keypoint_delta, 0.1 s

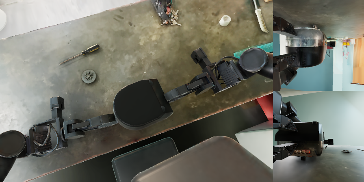R 106 570 151, -92 -4 -40, -3 100 -1, 33. L -77 585 81, 97 -6 25, -5 -100 -2, 49. Camera 653, 0 96 30, 100 0 0

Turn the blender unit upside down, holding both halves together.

R505499502500486500499514500 L496499498499486500501513501
